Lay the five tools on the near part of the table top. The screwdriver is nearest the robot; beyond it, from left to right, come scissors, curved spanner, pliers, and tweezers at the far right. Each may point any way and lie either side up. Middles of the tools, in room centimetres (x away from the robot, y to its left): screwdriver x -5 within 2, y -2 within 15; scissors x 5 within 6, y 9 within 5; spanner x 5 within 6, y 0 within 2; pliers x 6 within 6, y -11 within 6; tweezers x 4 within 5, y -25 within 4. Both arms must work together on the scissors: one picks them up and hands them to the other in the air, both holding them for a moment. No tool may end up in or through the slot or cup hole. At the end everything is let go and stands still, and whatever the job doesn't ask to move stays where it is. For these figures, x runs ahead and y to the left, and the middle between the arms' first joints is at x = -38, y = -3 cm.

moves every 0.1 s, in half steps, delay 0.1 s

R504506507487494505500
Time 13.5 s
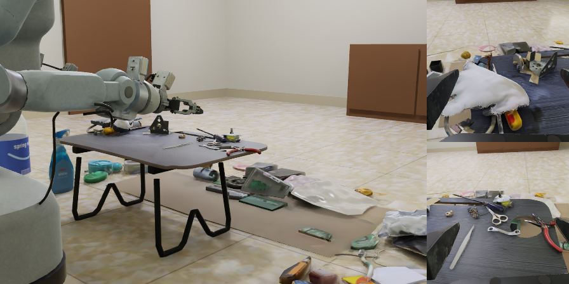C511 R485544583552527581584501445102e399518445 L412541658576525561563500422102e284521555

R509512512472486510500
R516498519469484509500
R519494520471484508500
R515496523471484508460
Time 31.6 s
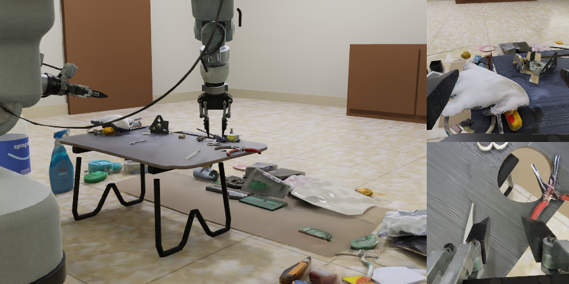C511 R503564587500596526600501494037e499440493 L412541658576525561563500422102e284521555

R561502515499480496500
R542502505497492497500
R528502506500492498500e495474540
R523504509500488500500e494470546
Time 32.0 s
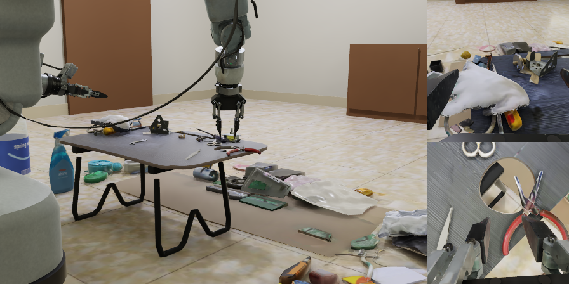C511 R511565590498596526600501505037e499435501 L412541658576525561563500422102e284521555

R533502503497490497500
R529502504500494498500
R519502504500494500500
R517504502498494498500e493484534
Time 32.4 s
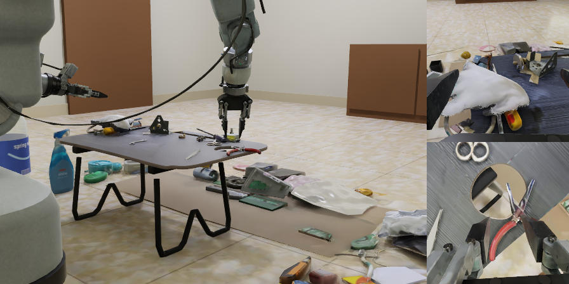C511 R515565592496596526599500512037e498432508 L412541658576525561563500422102e284521555

R515504503498494498500e492480539
R517500502500494498500
R519500502500496500500
R510502500
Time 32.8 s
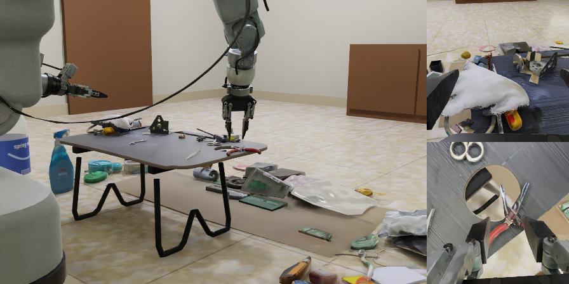C511 R517565593495597526599500516037e497430513 L412541658576525561563500422102e284521555

R504502499
R499502496
R499502496
R499502496
R499502496
hold
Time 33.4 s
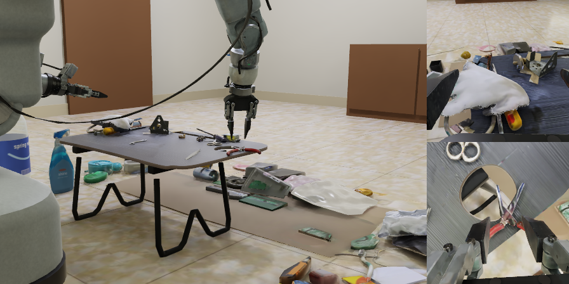C511 R519565593495597525599500516037e497430514 L412541658576525561563500422102e284521555

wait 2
R499524506500504500500
R499548513500508500500
R498538509
R499520504
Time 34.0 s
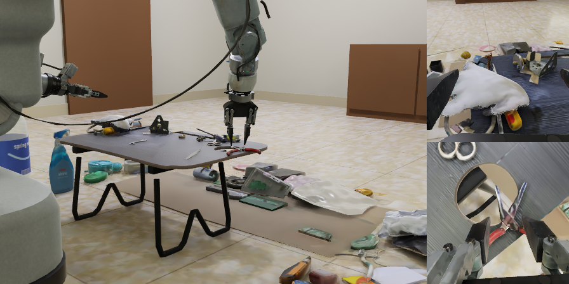C511 R518571594496597525599501514037e498433515 L412541658576525561563500422102e284521555

R503512505
R501510504
R502506502e495494515
R503502503502500498462e496490517
